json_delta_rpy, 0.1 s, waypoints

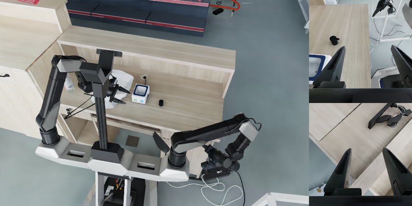R 146 -500 -42, 66 51 -55, 6 69 72, 49. L 261 -1 187, -5 -96 -28, -100 5 0, 75. Camera -519 -312 1112, 63 11 -77, 18 -98 0

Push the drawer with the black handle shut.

{"done": true}
